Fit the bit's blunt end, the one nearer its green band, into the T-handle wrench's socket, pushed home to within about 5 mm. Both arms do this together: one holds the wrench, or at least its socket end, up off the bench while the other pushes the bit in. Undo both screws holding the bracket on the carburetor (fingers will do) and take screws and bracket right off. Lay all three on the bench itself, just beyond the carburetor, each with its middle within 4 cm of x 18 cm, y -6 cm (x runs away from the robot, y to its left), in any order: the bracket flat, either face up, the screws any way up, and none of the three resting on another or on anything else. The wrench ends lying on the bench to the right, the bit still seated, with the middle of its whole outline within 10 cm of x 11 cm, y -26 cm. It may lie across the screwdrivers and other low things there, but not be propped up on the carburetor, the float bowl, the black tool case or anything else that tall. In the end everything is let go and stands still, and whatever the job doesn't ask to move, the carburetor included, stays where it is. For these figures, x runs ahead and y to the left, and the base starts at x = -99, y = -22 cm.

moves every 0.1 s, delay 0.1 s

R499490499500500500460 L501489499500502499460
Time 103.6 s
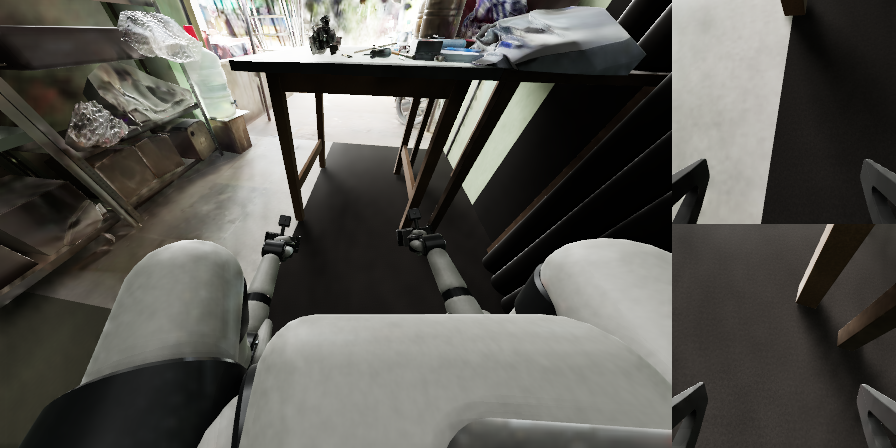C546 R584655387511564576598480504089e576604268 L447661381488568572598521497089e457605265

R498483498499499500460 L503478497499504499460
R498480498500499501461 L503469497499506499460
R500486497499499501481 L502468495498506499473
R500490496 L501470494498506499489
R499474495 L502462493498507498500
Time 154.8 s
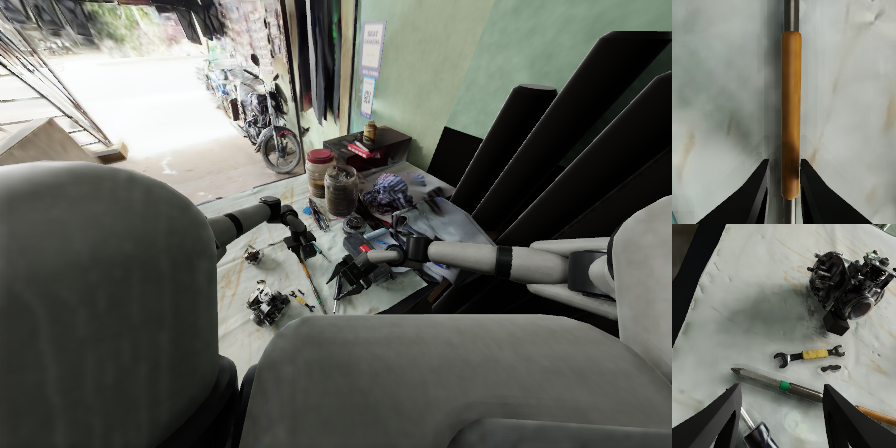C545 R499625311426557464439467572048e602560287 L473645351504595471411490456018e438555297

R486497507501494504500 L478465489504497501500
R480496508501493505500 L477468484504497500500
R486496503501495503500 L483480491502497500500
R485497505501494503500 L484480490503497499500
R481497509502491504500 L485476484505497498500
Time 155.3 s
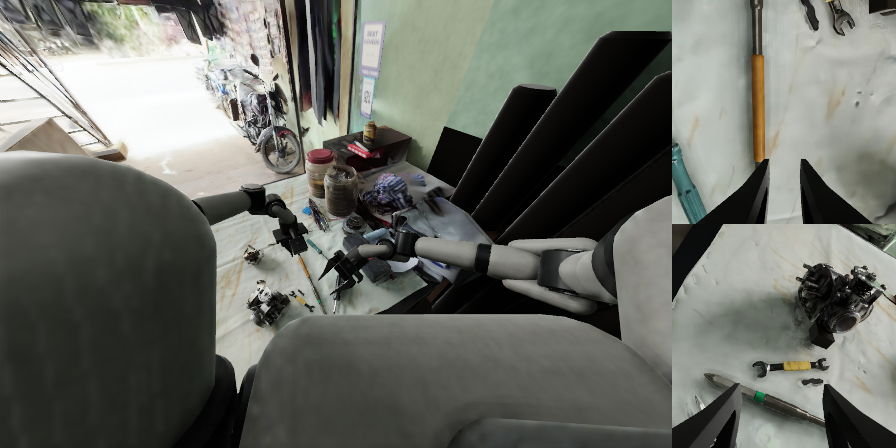C545 R493625314427554458434463566048e596564290 L467632347506597476411494454018e427544290

R475496512502491505500 L479471480506497498500
R481494505501494504500 L480480490504497499500
R482496505501493504500 L480487485505496498500
R480497509502491505500 L481488476507497496500
R474496512502490506500 L472487470507496497500
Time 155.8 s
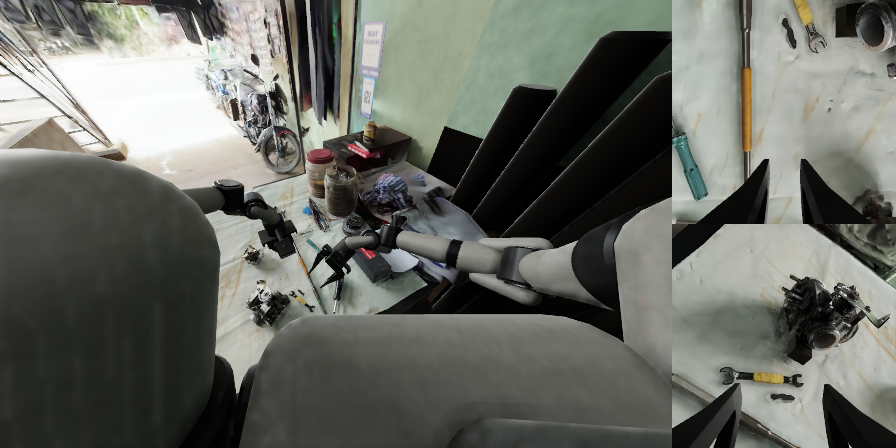C545 R485624319430551450429456555048e585570296 L462623338514598486413506452018e418532279

R471494508502489506500 L467490474508495497500
R471496507502490506500 L469494473509495497500
R472497506502491506500 L472497470508496497500
R475502502501493505500 L472498470507496496500
R477505497501494503500 L472499470507496496500
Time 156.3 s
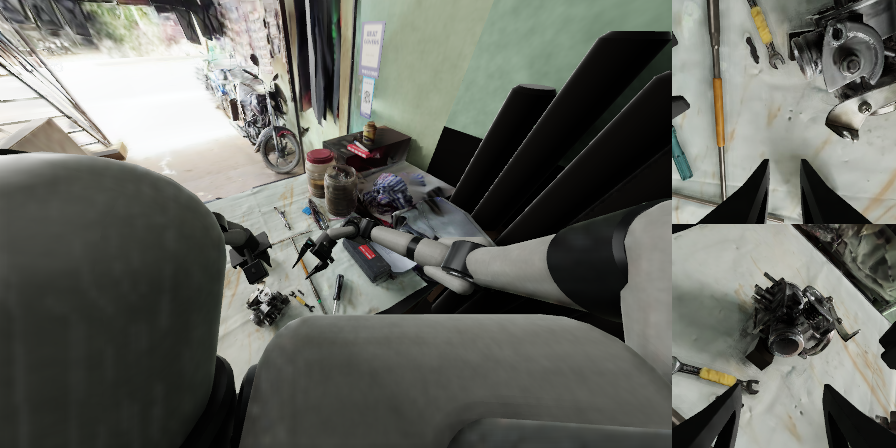C545 R473624324435547440425447540048e565575301 L451619325523597502416521449018e413519261

R481506495500495502500 L475499471506496497500
R487502497500497502500 L483499481504497499500
R488505494 L489507489503498499500
R490509492 L494513492503498499500
R490509491 L496516489502498499500
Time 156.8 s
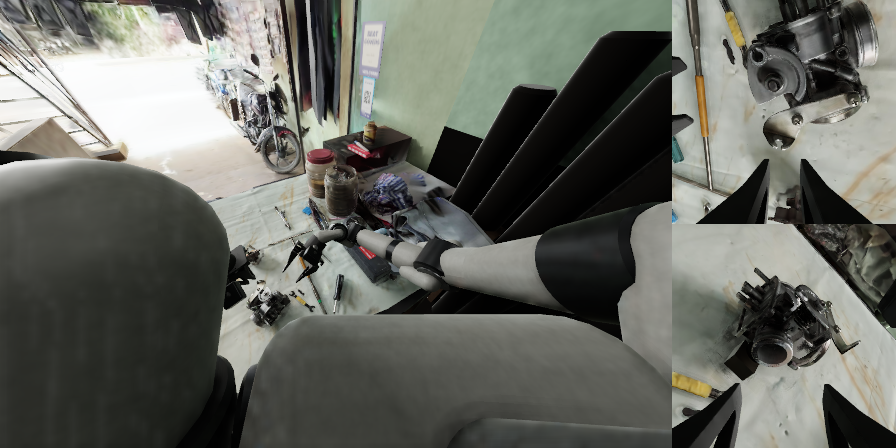C545 R466629322439547436423446534048e552576302 L443621315529595513420532449018e413513252

R493503497e492497501 L495508493
R494501498e492495502 L495502497
R494502498 L495500499
R494501498 L496500499
R494501498 L496500499
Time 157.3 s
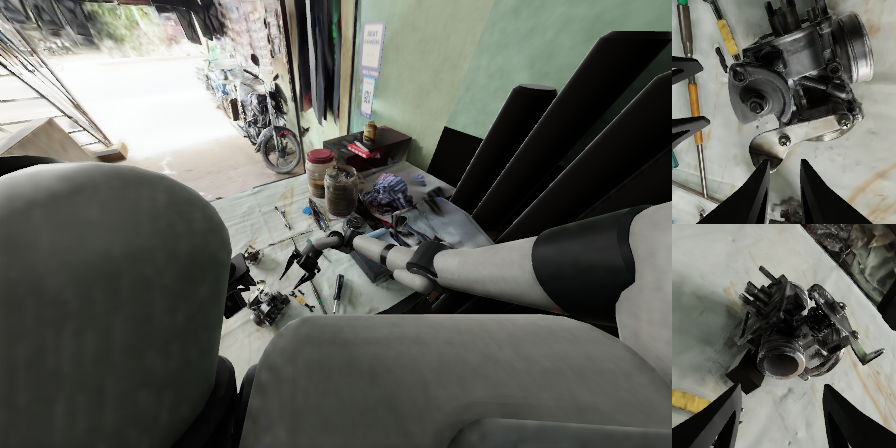C545 R464632319438546436423446535048e549577302 L443623314530594514421533449018e413513252

R494502498 L496500499
R494503496 L497500498
R494501498 L498500498
R496498500
R497497501
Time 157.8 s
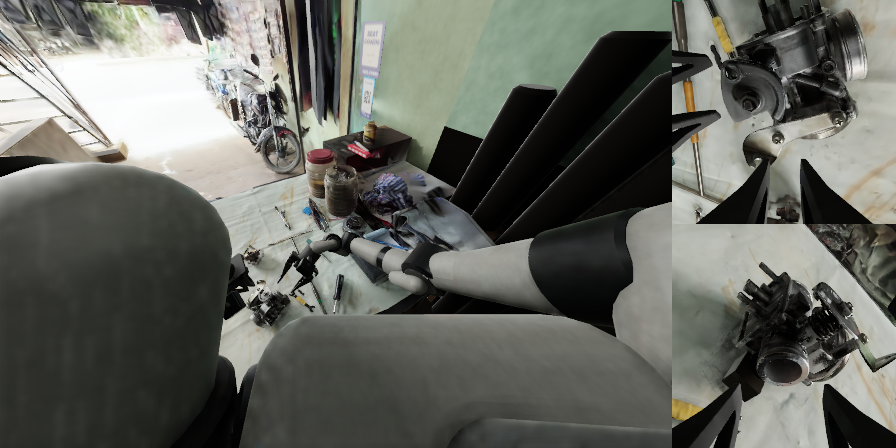C545 R462635318438546437423446535048e547577301 L442624313529595514421532449018e413513252

R498497502
R498497501
R499497501
R499497501
R499498501
R499498501
R499498501
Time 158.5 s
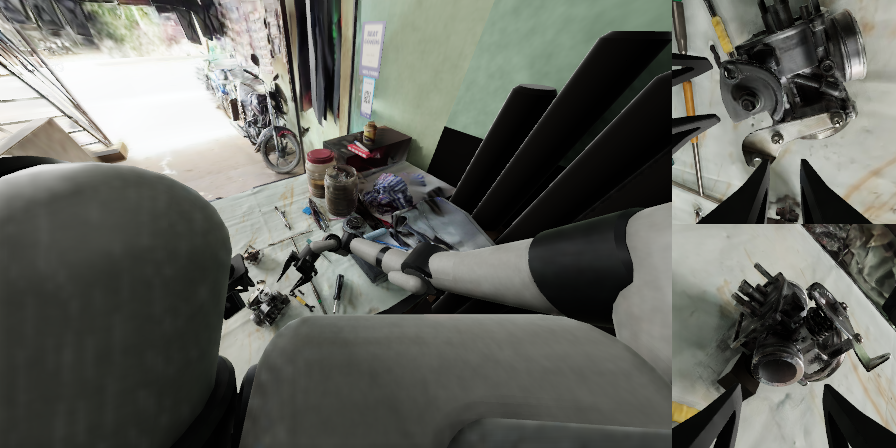C545 R462634318437546437424445535048e547577301 L442624313529595514421532448018e413513252

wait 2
R497503496500499500500
R495506492500498500500
R493507489500497500500
R495505491
R496503493
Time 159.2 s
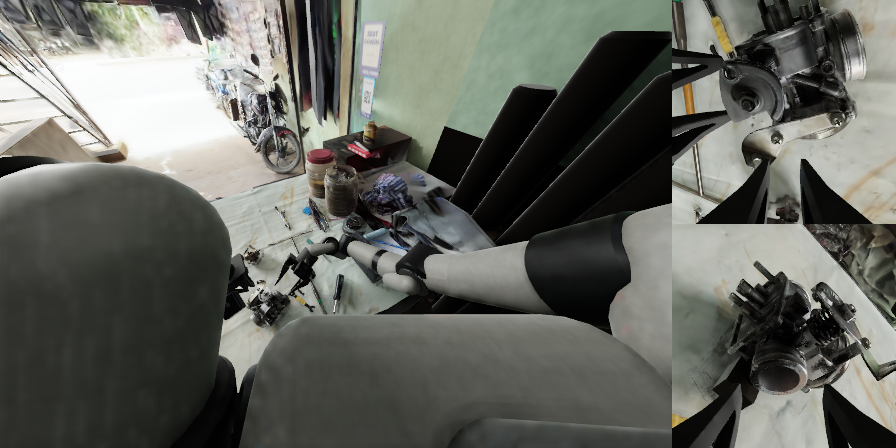C545 R460636317437545436424445535048e544578300 L442624313529595514421532448018e413513252

R497503494
R495503493
R496503493
R494502494
R496502496
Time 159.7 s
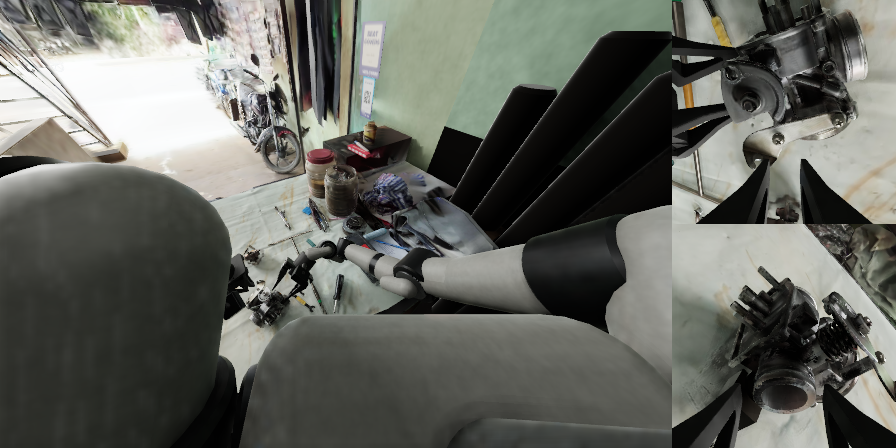C545 R458638314439546436424445534048e543580299 L442624313529595514421532448018e413513252

R498501498
hold
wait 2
R500500499500499500492
R500500499500499500492
R501500498500499500485
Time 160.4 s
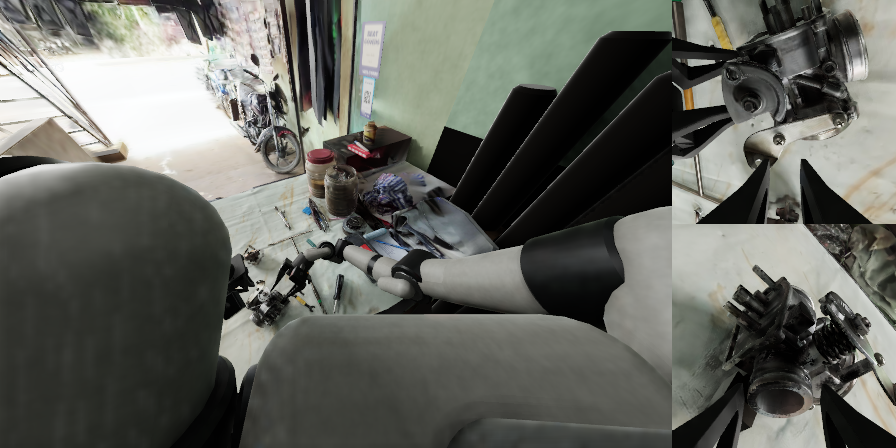C545 R457638314438545436424444534043e542580299 L442624313529595514421532448018e413513252

R501500498500499500485
R501499499500499500485
R501499499500499500492
R500499499500500500492
R500499500500500500492
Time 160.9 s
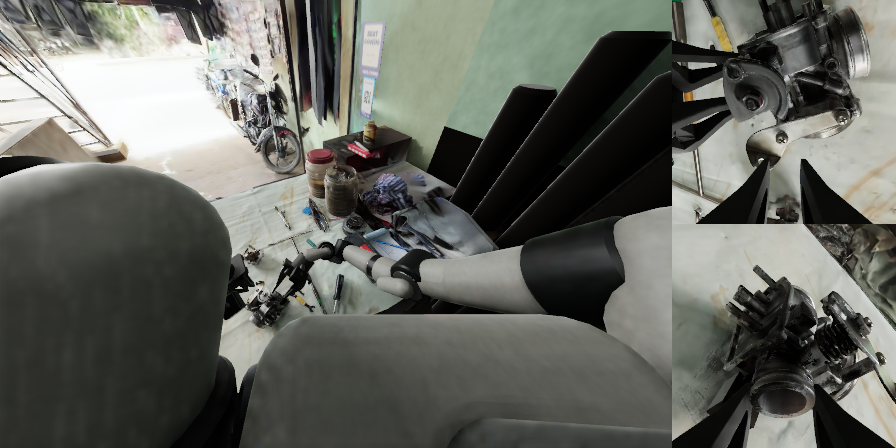C545 R457638313439545435424445533035e542580299 L442624313529595514421532448018e413513252

hold
R500499502
hold
hold
hold
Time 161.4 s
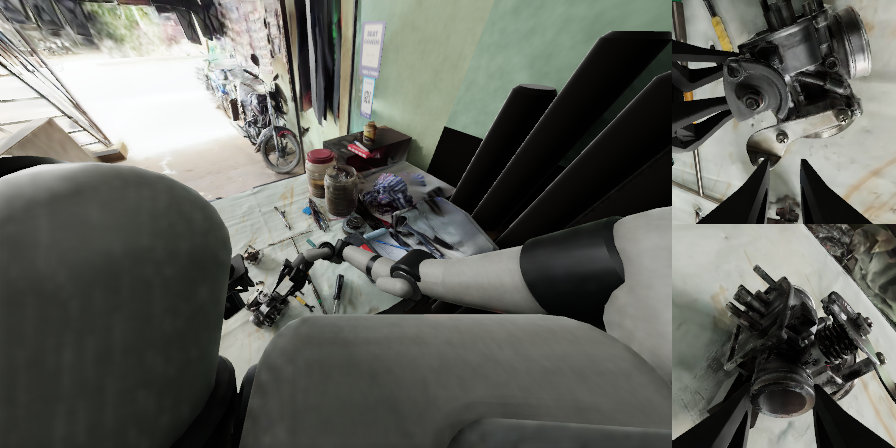C545 R457638313439545435424444533035e541580299 L442624313529595514421532448018e413513252

hold
L503504500
L505507499
L506507498500500500500
L507506500
L507506501
L507506500
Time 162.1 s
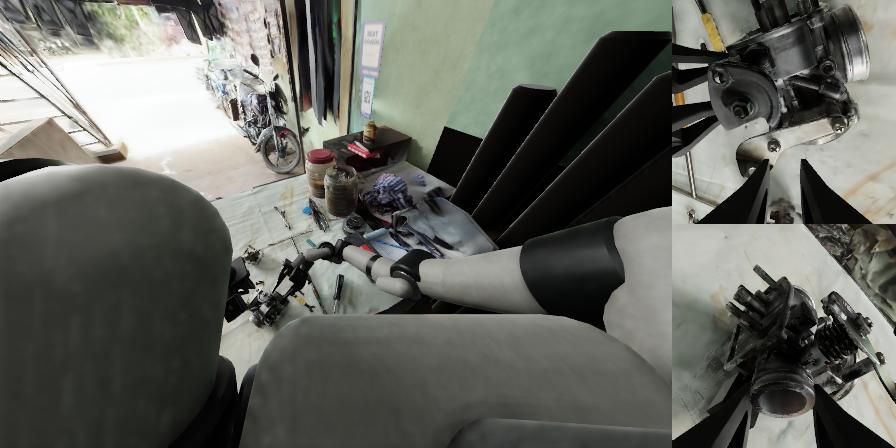C545 R457638313439545435424444534035e541580299 L442627313527595515421531448018e413515253

L506507500
L505507501
L505505501
L503502501
L502500501
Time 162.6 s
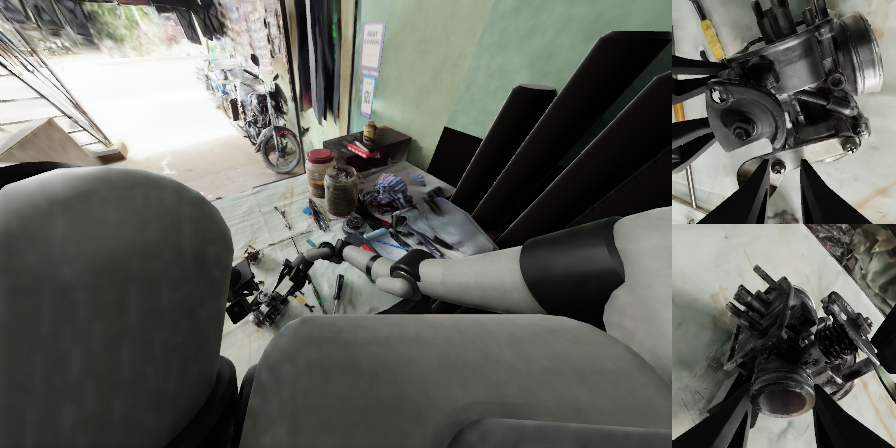C545 R457638313439545435424444533035e541580299 L444629313528595515421532448018e412517254

L502500501
L502500501
L503500501
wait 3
L501499500501501500482
L501499500501501500482
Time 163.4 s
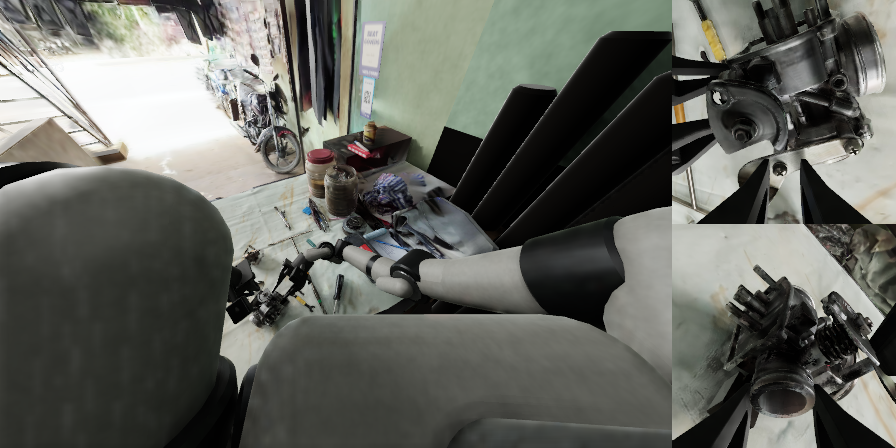C545 R457638313439545435424444533035e541580299 L445630314528595515421532448012e412517255

L499500499500500500493
L499500499500500500494
L499500499500500500494
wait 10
L499499499498494500494
L499499499496488499494
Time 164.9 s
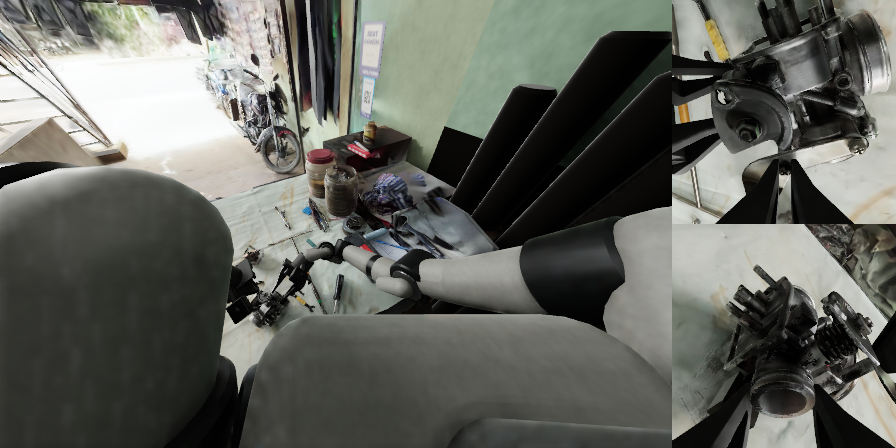C545 R457638313439545435424444533035e541580299 L445629314529594516422533447007e412517254

L499499499493478497494
L498499499491471497493
L498499499488463496493
L498499499486457494493
L499499499486456494493
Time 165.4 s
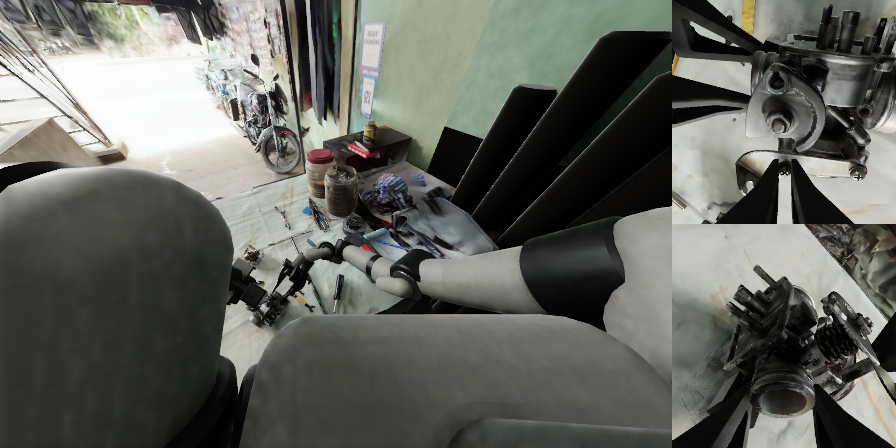C545 R457638313439545435424444534035e541580299 L445629314529594516460527412007e413516253

L499499499486457494493
L499499499486456494493
L499499499486456494493
L499499499486456493494
L499499499486456493494
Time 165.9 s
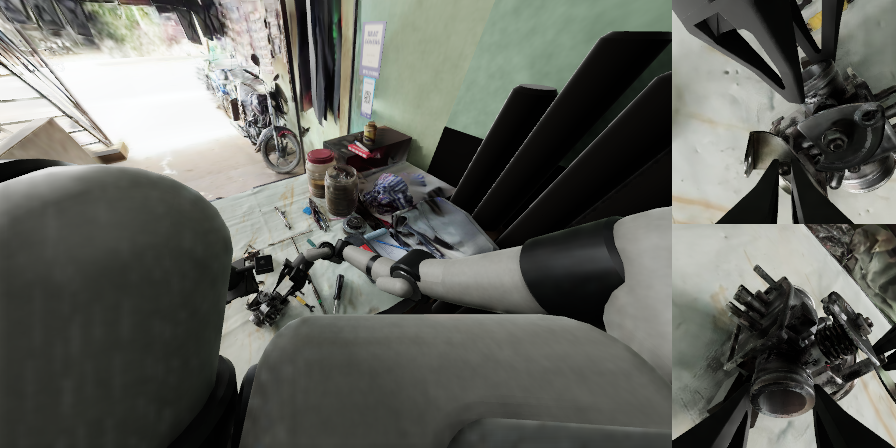C545 R457638313439545435424445534035e541580299 L445629314528595515540503408007e413515253

L499499499486456494494
L499501499486456494494
L499498498492475496494
L497494498498494499494
L497490497
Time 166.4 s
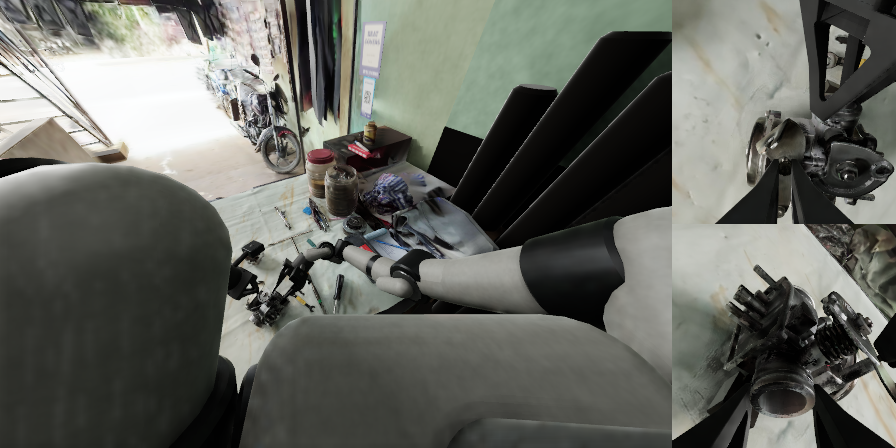C545 R457638313439545435424445534035e541580299 L445629314529595515585482451007e413517255

L495487497
L494486497
L494487498
L499489501
L501492502
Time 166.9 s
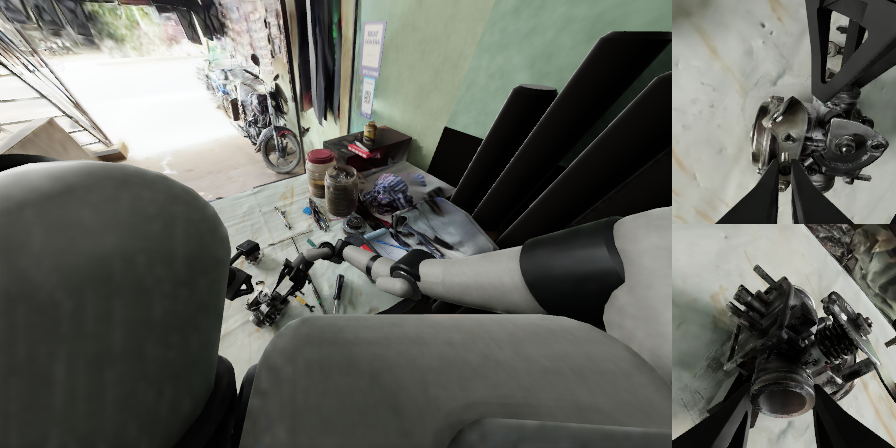C545 R457638313439545435424444534035e541580299 L442625312528595514586482451007e413514253

L501494502
L501494501
L501494502
L501496502
L501498501
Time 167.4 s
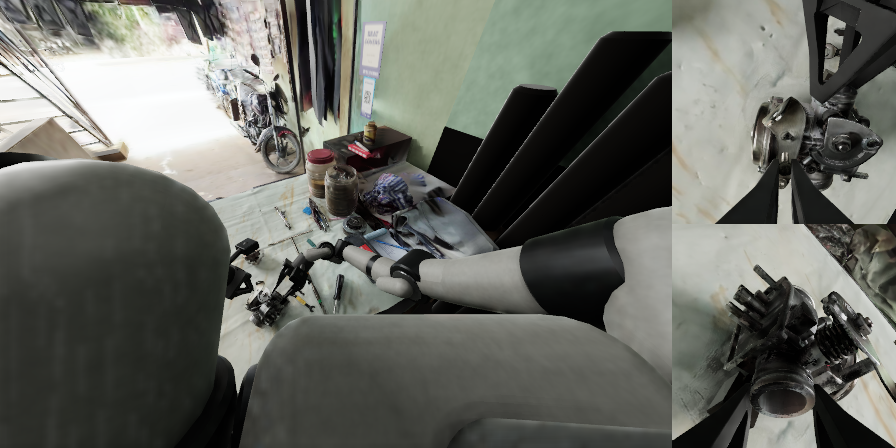C545 R457638313439545435424444534035e541580299 L442624313528595514585482451007e413513252

L500498501
L500498501
hold
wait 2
L493499506502508499494
L485499513505515499494
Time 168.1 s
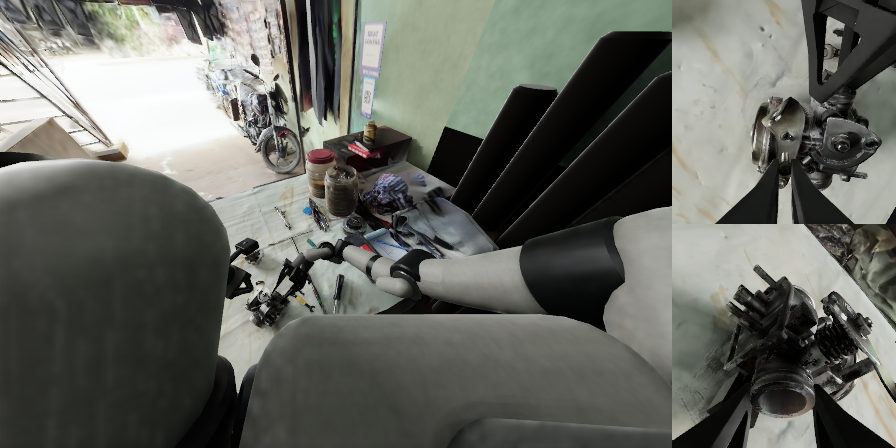C545 R457638313439545435424444534035e541580299 L443624312531594513582480447007e413513252

L477499517506517499494
L478500515505517499494
L480501513505517499494
L482502514505518498494
L482502514504518498494
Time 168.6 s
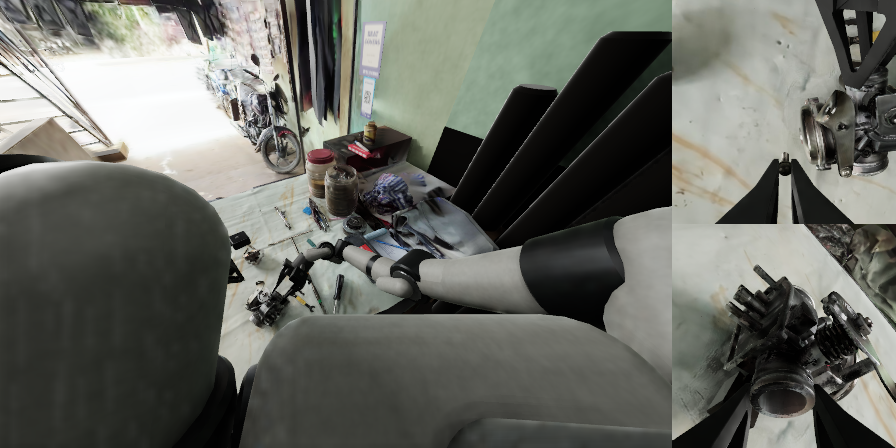C545 R457638313439545435424444534035e541580299 L432623321536592513561487422007e413514253

L484502515504518498494
L486504514505518498493
L486506514505518498494
L489512511504518498494
L492517510504518497494
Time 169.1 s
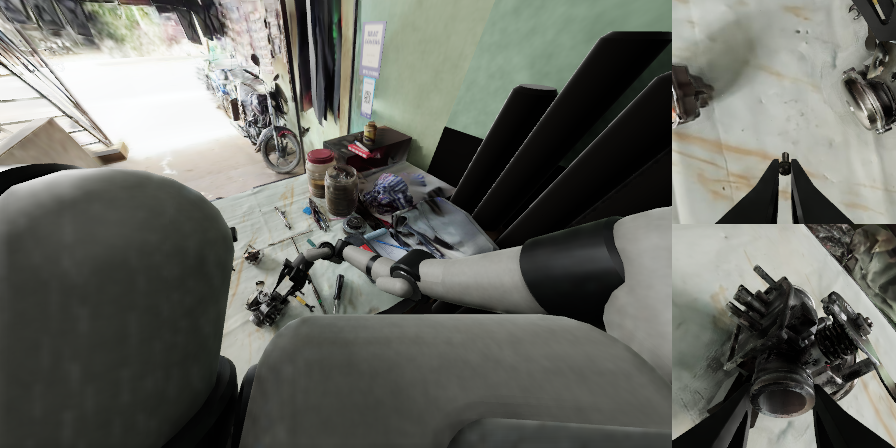C545 R457638313439545435424444534036e541580299 L422624329542590509533494406007e412520258

L500529504503517497494
L505538500503515498494
L509527498501509498494
L509523500501507498494
L505520503503508499494
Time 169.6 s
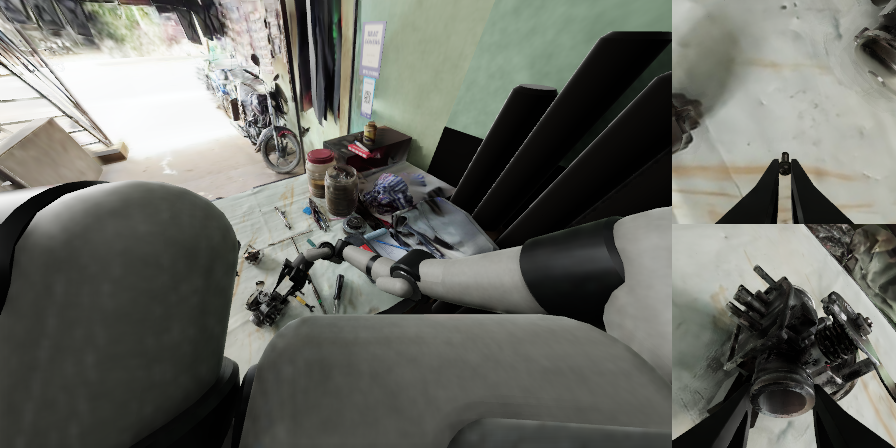C545 R457638313439545435424444534036e541580299 L422635330545589503511498401007e411531265

L505523501503507498494
L507518498501505498494
L505515499
L504511503
L503510504502501499494
